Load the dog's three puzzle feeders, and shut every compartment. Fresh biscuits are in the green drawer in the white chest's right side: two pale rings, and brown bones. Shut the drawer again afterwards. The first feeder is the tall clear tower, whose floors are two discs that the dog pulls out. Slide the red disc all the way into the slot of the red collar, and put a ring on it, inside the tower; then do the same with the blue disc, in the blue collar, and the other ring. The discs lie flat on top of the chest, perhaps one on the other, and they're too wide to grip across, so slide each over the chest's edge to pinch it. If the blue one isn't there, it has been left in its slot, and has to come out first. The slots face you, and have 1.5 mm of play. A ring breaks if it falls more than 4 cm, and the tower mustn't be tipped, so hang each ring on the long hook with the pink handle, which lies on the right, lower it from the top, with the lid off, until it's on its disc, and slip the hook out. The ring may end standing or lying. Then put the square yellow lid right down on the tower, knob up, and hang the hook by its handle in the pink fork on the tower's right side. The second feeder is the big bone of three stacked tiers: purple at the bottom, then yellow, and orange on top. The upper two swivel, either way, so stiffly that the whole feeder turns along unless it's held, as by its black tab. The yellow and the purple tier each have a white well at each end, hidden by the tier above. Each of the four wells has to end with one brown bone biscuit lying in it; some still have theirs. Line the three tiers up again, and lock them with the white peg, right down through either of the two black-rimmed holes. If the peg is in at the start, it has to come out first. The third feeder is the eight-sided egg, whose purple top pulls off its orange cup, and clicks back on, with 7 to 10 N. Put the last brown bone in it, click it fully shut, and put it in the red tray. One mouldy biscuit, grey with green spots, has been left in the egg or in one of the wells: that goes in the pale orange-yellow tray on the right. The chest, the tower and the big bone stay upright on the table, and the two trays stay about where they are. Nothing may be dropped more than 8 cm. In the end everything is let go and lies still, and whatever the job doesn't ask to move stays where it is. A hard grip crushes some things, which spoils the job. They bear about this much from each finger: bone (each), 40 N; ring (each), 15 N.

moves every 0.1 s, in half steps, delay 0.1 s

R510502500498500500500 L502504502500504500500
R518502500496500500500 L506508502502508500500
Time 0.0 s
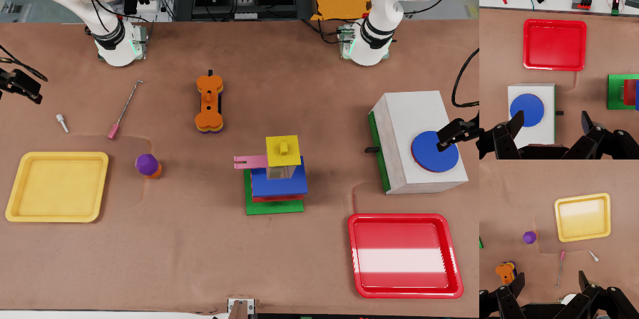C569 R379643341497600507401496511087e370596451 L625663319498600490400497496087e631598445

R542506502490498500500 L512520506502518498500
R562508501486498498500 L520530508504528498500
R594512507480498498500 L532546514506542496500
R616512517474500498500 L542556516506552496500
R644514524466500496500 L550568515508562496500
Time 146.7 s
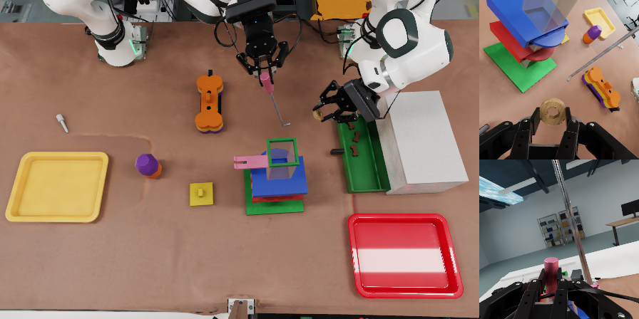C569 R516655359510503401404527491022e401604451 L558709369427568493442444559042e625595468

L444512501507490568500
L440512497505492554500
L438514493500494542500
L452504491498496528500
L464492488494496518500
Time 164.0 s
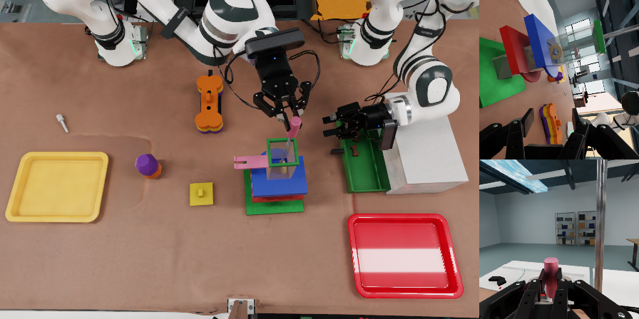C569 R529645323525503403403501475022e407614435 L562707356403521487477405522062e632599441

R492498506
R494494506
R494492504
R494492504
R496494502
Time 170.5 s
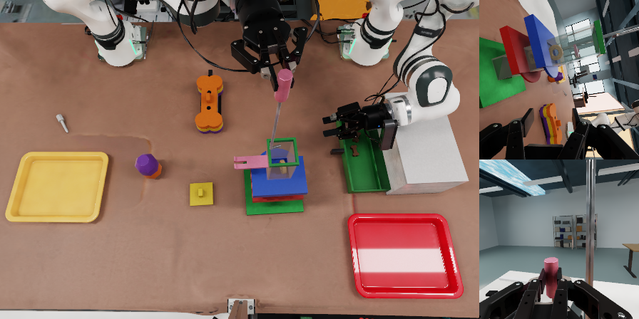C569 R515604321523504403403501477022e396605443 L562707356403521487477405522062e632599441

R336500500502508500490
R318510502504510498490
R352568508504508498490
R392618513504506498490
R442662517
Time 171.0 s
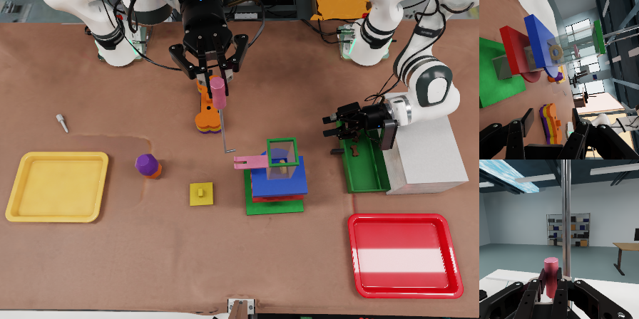C569 R487612318518507402402499482022e385598452 L562707356403521487477405522062e632599441

R478682516
R494680510
R502670506494500496490
R512666502494500494490
R520666500494498494490
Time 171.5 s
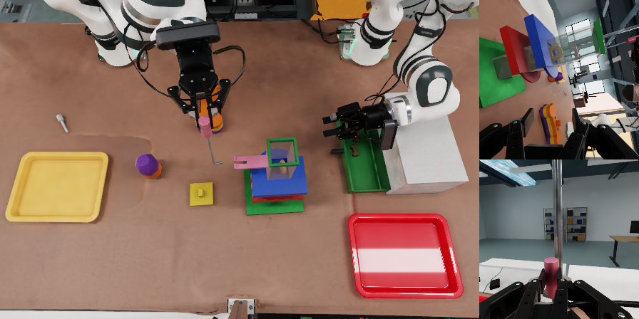C569 R482644320517509402401499483022e385598452 L562707356403521487477405522062e632599441

R526664498494496494490
R530662496494496494490
R536642496494496494490
R546622497494496494490
R564584499494494494490
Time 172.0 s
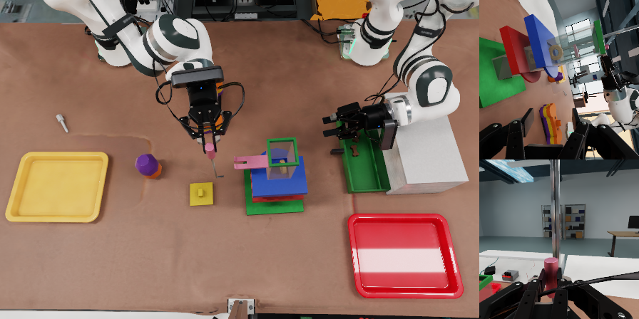C569 R482676320515509402401498485022e390603443 L562707356403521487477405522062e632599441

R578554501494494492490
R572520497492494492490
R562498493492494490490
R546490489492494492490
R538488490494494492490
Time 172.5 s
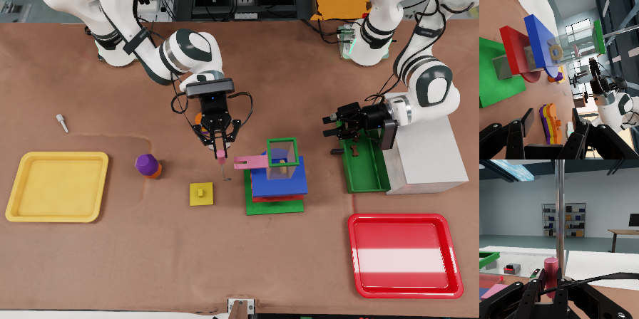C569 R487684322515509402401498484022e395607437 L562707356403521487477405522062e632599441

R534488492494494492490
R534490492494494494490
R530494494494496494490
R522500494496498496490
R514504498
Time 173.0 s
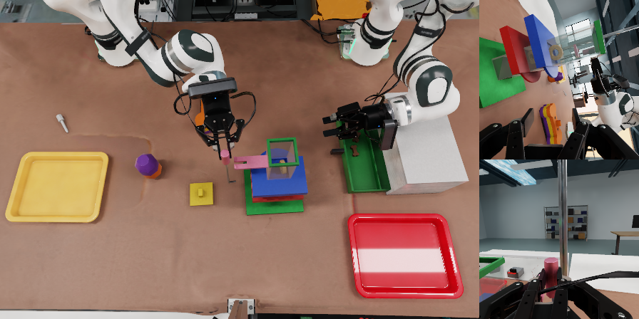C569 R491682321518506402402500482022e396608436 L562707356403521487477405522062e632599441

R506502500
hold
R496496500
R496494502
R494496502
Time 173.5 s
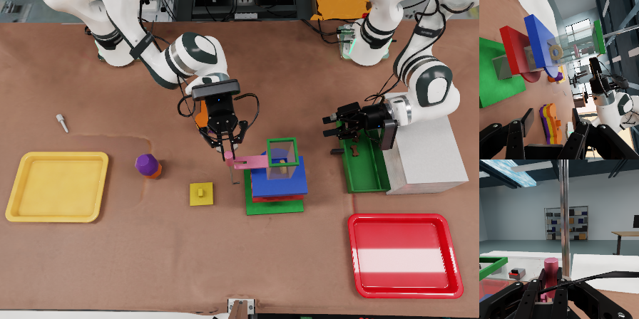C569 R492683320518505402402501482022e397609435 L562707356403521487477405522062e632599441

R494496502
R494496502
R494496502
R494496502
R494496502
R494496502
R494496502
R494496502
R494498502
R496500502
R496502504
R496502504
R498502504
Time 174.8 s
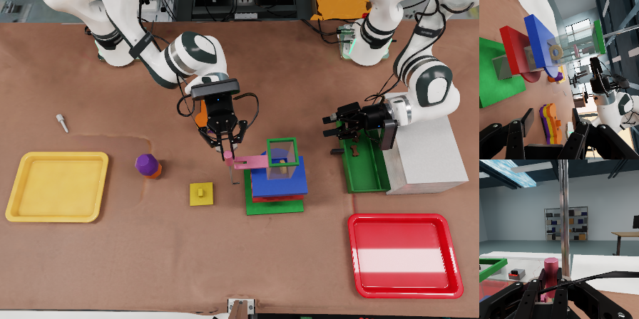C569 R492682320518505402402500482022e397609435 L562707356403521487477405522062e632599441

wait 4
R504502500
R508504500
R512504500
R516506500
R520506500
R522506500
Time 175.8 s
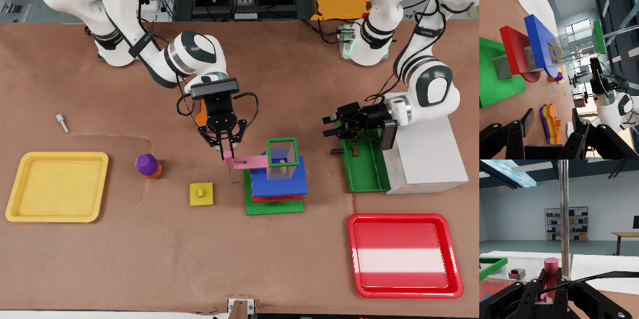C569 R492682321518505402402500482022e396608435 L562707356403521487477405522062e632599441

R524506500
R526506500
R524506498
R522506496
R520506494
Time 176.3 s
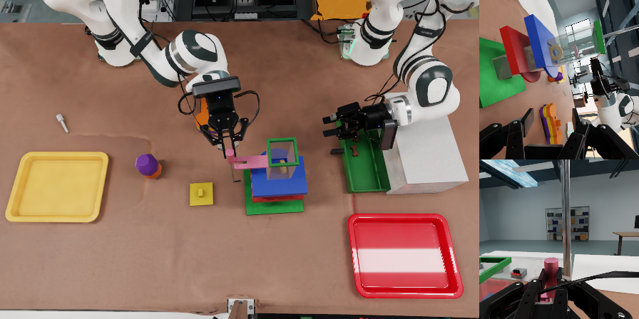C569 R493682322519505402402501481022e397609435 L562707356403521487477405522062e632599441

R518506492
R516508492
R512510492
R508512492
R506508494
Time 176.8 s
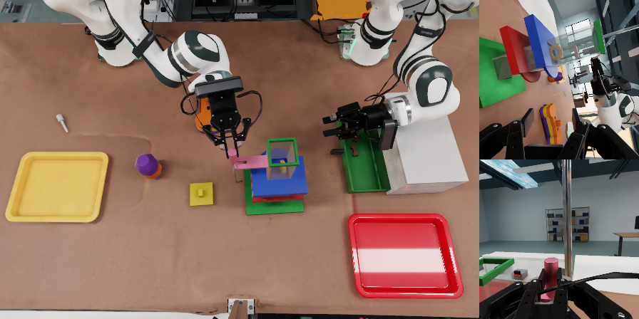C569 R495683321518505402402501482022e398610435 L562707356403521487477405522062e632599441

R502504498
hold
R494496500
R494496500
R494496500
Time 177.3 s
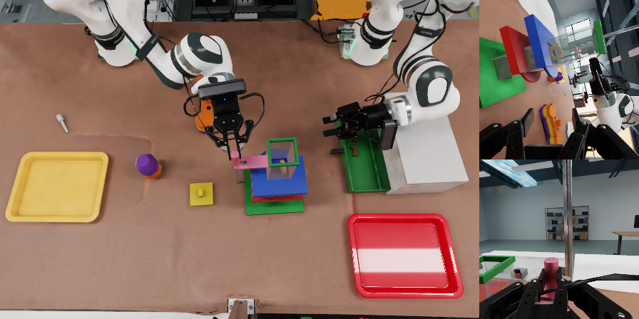C569 R496683321518506402402500482022e399610434 L562707356403521487477405522062e632599441

R494496500
R494496500
R494496500
R494496500
R494496500
R494496500
R494496500
R494496500
R494496500
R494496500
R494496500
R494496500
R500498500
R506498502
R508498502
R514500502
R522500502
R522500502
R528500502
R534502502
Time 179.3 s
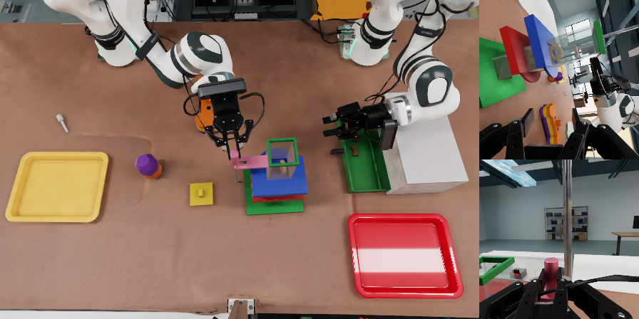C569 R496682321517506402401500483022e398610434 L562707356403521487477405522062e632599441

R534504502
R534512502
R536520502
R534528502
R534534504
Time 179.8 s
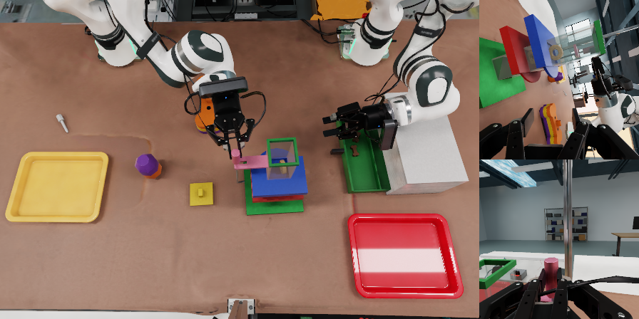C569 R496681321517505402401500483022e399610434 L562707356403521487477405522062e632599441

R534534504
R534532502
R534528502
R534524502
R534522502
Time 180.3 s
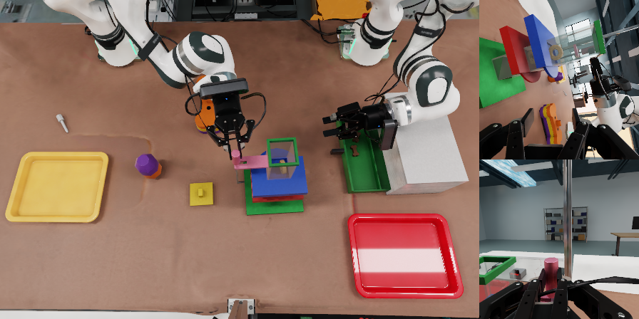C569 R497683321517505402401499483022e400611433 L562707356403521487477405522062e632599441

R534522502
R530520502
R522516500
R512510498
R504502498
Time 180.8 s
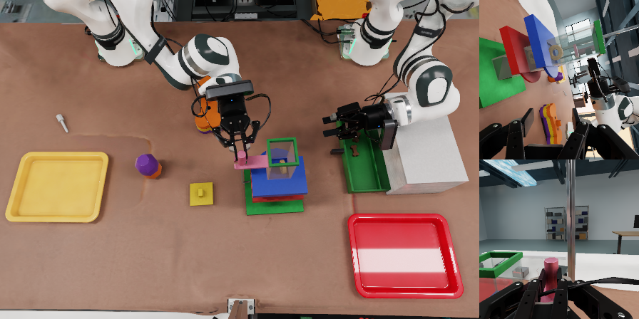C569 R501686321517506402401500483022e401613432 L562707356403521487477405522062e632599441

hold
R496498500
R496498500
R496498500
R496498500
R496498500
R496498500
R496498500
R496498500
R496498500
R496498500
R498498500500498500533
R500500500500498500533
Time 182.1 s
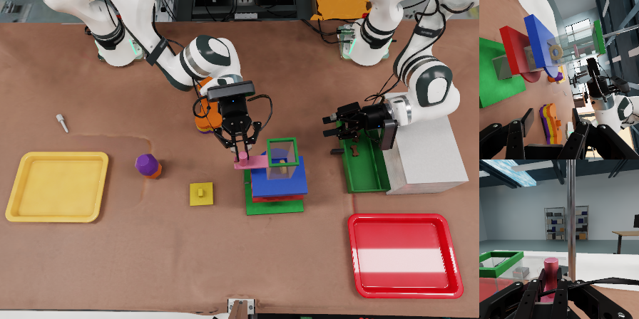C569 R501686321517506402401501483022e402614431 L562707356403521487477405522062e632599441

R500500500500498500533
R500500502500498500525
R502500504500498500511
R504500506
R500500520
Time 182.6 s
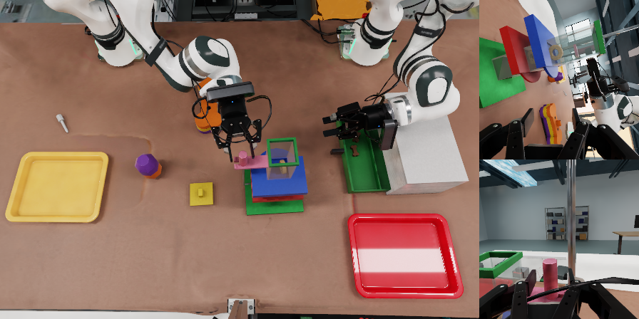C569 R501686321518506402402500482055e401613431 L562707356403521487477405522062e632599441

R496498532
R491496562
R481492588
R455496615502502498500
R428504631506506498500
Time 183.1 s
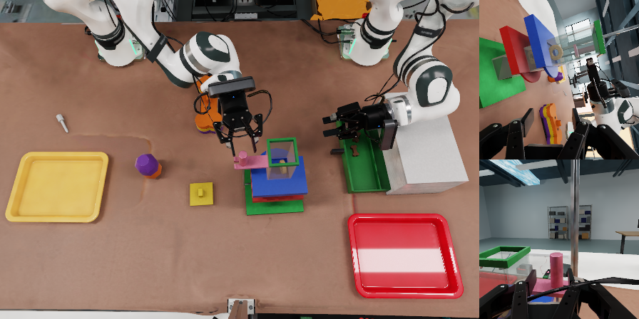C569 R502688331521507402402499479055e399610436 L562707356403521487477405522062e632599441

R379530613516510498500
R343550588522512500500
R323572560526514500500
R314586542530514502500
R334608522534516502500
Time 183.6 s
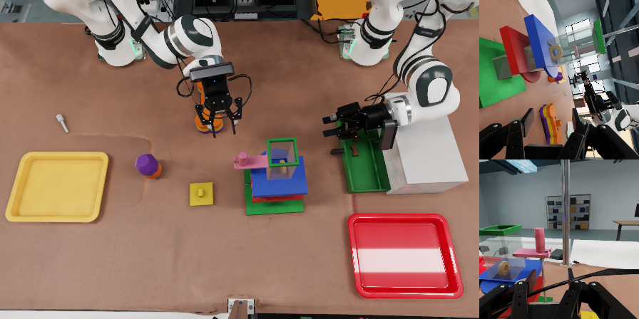C569 R478701344517522404402499482055e393603444 L562707356403521487477405522062e632599441

R358626510536516502500
R402642489534518502500
R440656473532516500500
R473668456530516500500
R495680442530514500500
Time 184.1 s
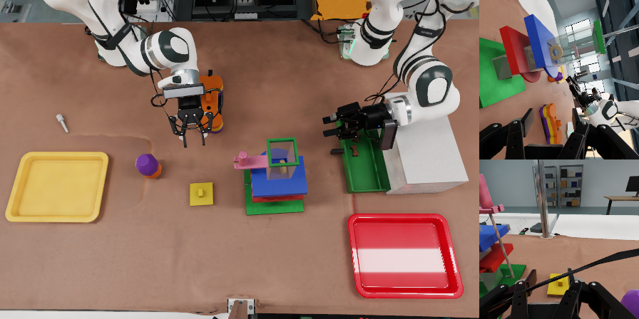C569 R461723343510540409401499489055e391605439 L562707356403521487477405522062e632599441

R511662426524512500500
R519640414520508498500
R521606410512504500495
R519580410506502500495
R517550434502500502495e501558438
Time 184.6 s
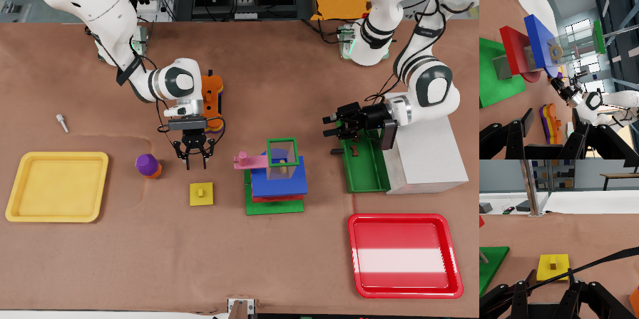C569 R461746330505550413400500494050e395617423 L562707356403521487477405522062e632599441

R516530460e500538460
R514516482
R512508492
R512504496
R510506496
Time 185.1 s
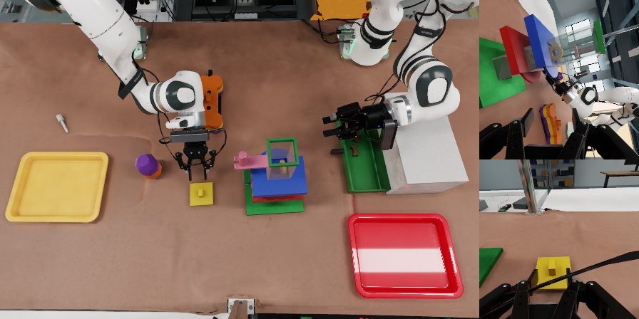C569 R462749326505550414400500494050e395622417 L562707356403521487477405522062e632599441

R506506496
R502508496
R500508496
R498506496
hold
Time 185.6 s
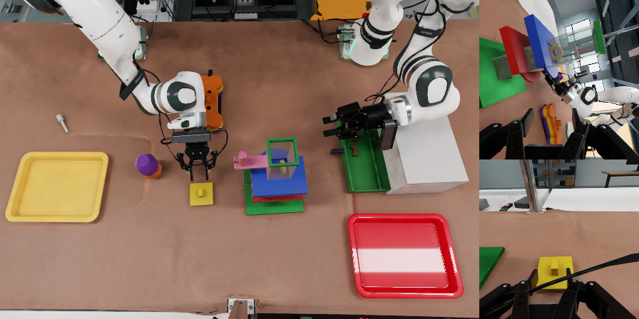C569 R463750325506551414400500493050e395623417 L562707356403521487477405522062e632599441

hold
hold
R500496502
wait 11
R498506490
R500514478
R500524462
R501534448
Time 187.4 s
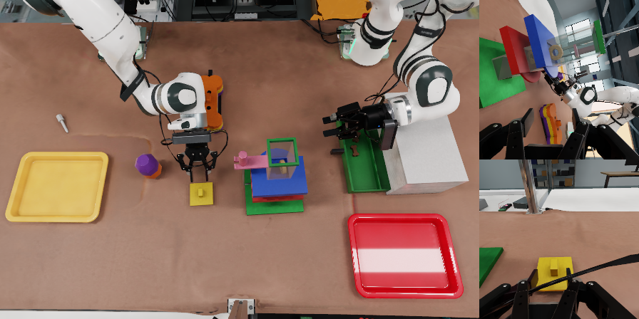C569 R462750323505550413400499494050e395625415 L562707356403521487477405522062e632599441

R505542446
R509548448
R512544458
R512536466
R512528476
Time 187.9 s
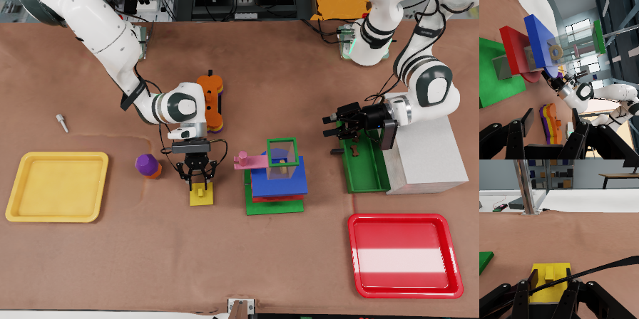C569 R462754317504549413400499495050e396628412 L562707356403521487477405522062e632599441

R510520484
R510516490
R508514492
R508514492
R508514492
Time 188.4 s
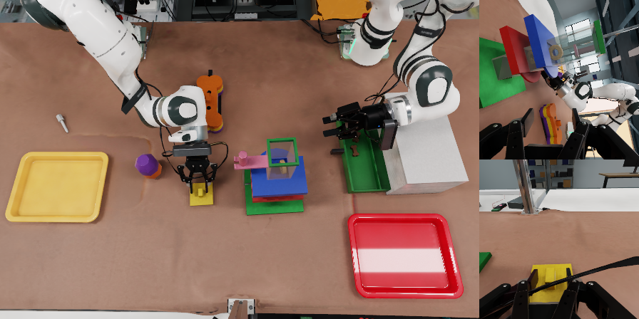C569 R462755316504549413400499495050e396630411 L562707356403520487477405522062e632599441

R506514492504498498460
R504512494502500498460
R502508496502500500460
R502504500500500500467
R500500502500500500483
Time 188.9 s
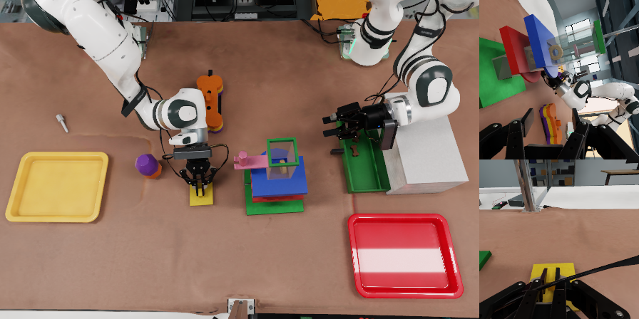C569 R463756314505550414400500494017e396631410 L562707356403520487477405522062e632599441

R500500504500500500483
R500500504500500500483
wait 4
R498484504
R498468504
R500432504
R500396506e470436538
R498346518e463404564
R494312534
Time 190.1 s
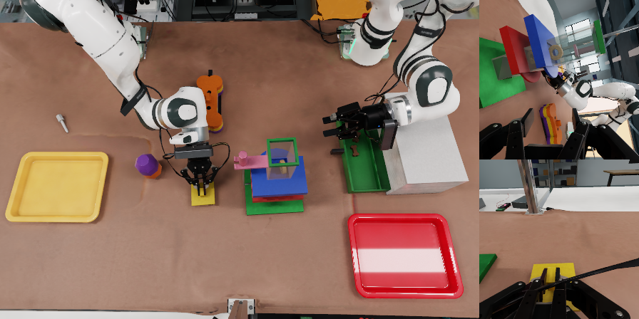C569 R466746314507551414400501492017e394625415 L562707356403520487477405522062e632599441

R491292554
R487282572
R485282580
R483286584
R483290582
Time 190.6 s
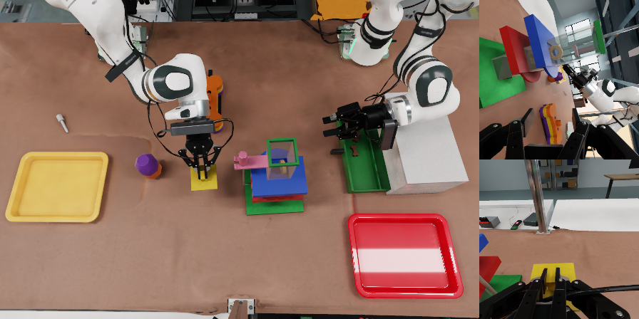C569 R470714322508551414400501492017e389610430 L562707356403520487477405522062e632599441

R483296580
R495304572
R507314566
R535338550
R560360537
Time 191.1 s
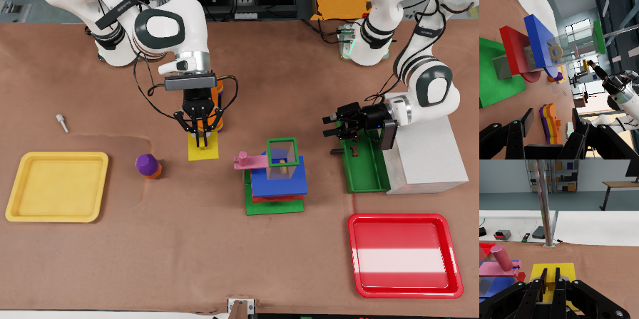C569 R475679333507551414400500492017e385599449 L562707356403520487477405522062e632599441

R588396513
R610426493
R622460477
R632490462506504498490
R635508454508504498490
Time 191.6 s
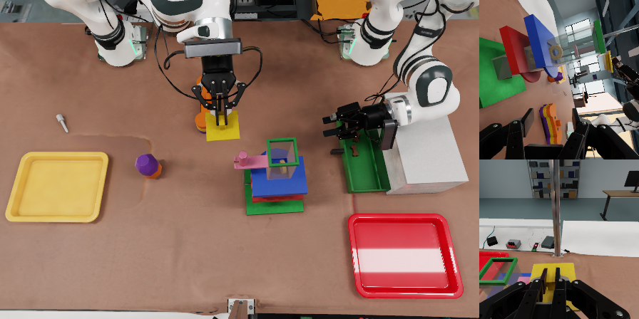C569 R495664334506548412400499492017e390602447 L562707356403520487477405522062e632599441

R637512450508504498490
R629506448506504498490
R623500451
R605498455
R592496457
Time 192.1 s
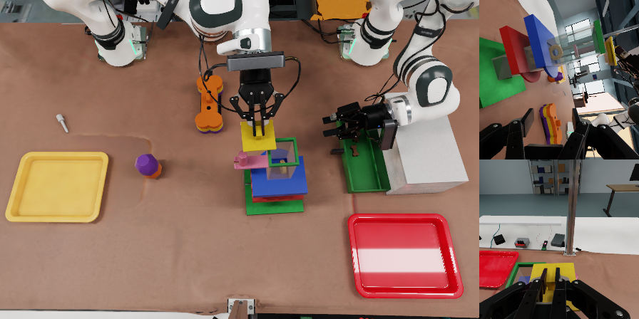C569 R516667328506551414400500493017e402614433 L562707356403520487477405522062e632599441

R578498461
R570498465
R550506473
R534512482
R518506488
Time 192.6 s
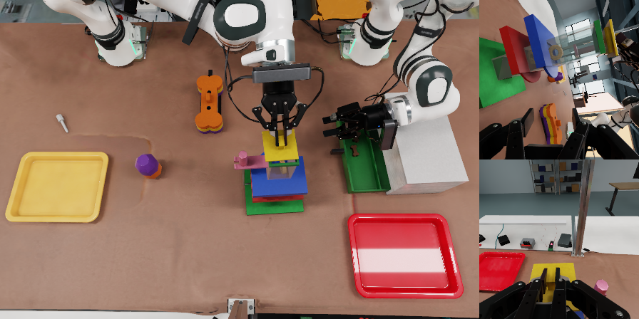C569 R526670323507552415400501493017e410623427 L562707356403520487477405522062e632599441

R508496492
R504486496
R502486498
R504488500
R504492500
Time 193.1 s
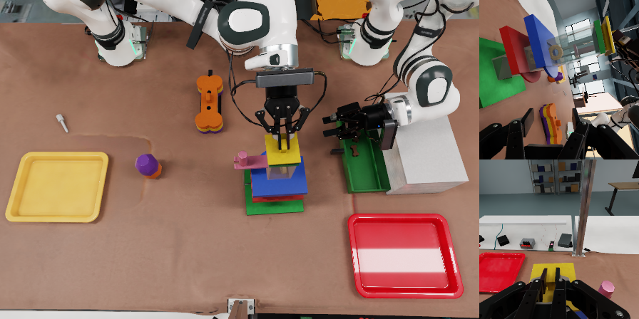C569 R526670323505551414400500494017e412625426 L562707356403520487477405522062e632599441

hold
hold
hold
hold
hold
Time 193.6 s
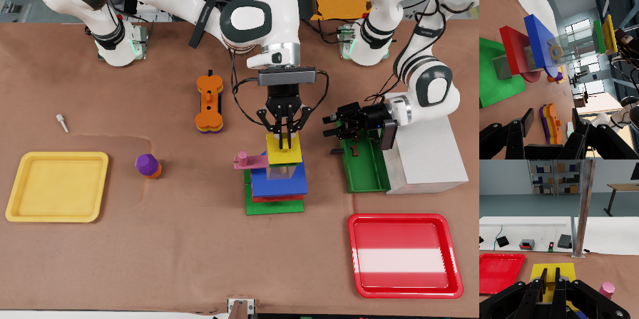C569 R527670322505551414400500494017e413625426 L562707356403520487477405522062e632599441

hold
hold
R500504500
R500510500
R500510500
R500508500
R500506500
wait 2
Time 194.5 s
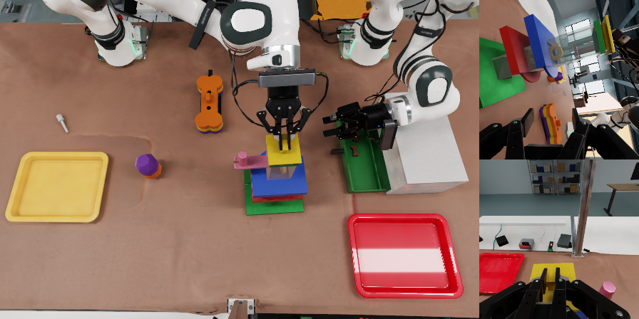C569 R527671322505551414400499494017e413626426 L562707356403520487477405522062e632599441

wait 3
R500506500
R500512500
R500518500
R500520502
R498522502
R498522502
R498528502
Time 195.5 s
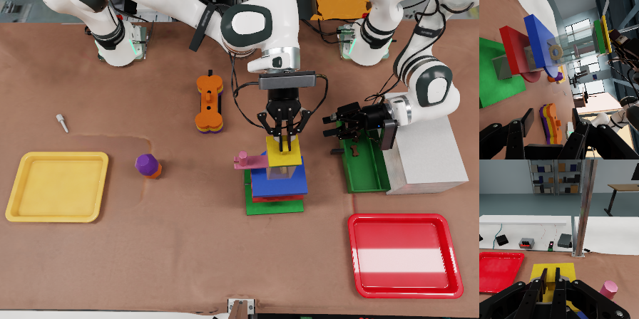C569 R527672322505550414400499494017e413626426 L562707356403520487477405522062e632599441

R498534502
R498534502
R500500500500500500490
hold
hold
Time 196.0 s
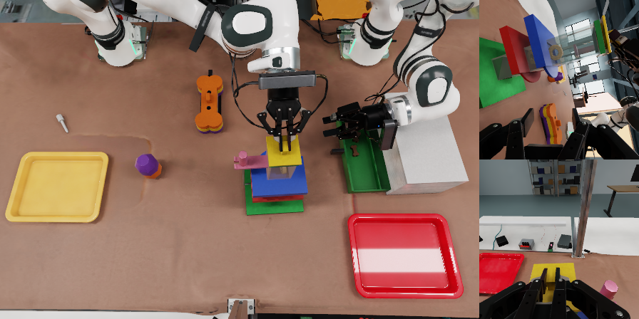C569 R527672322505550413400499494017e413626426 L562707356403520487477405522062e632599441

hold
R498500502
R496498504500500498490
R496498504
R496498504
R496498504
R496498504
R496498504
R496498504
R496502504
R496506504
R496512504
R496516504
R496520504
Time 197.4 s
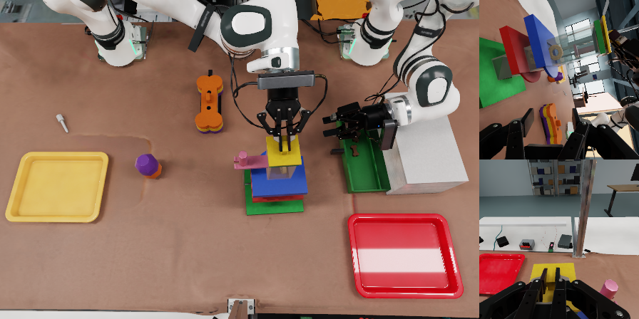C569 R527673322506549413400500494017e413626426 L562707356403520487477405522062e632599441

R496520504
R496518502
R496522504
R496522504
R496522504
